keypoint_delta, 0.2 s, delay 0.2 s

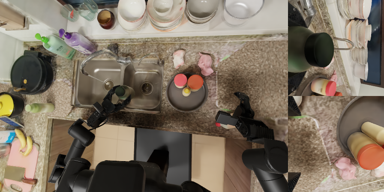R 242 862 23, -11 88 47, 29 -42 86, 107. L -308 843 89, 61 35 71, 76 -2 -65, 83. Camera 1019, -23 97 6, 97 23 0

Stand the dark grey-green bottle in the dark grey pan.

R510521479565498435484548455 L612497503482498505554495462
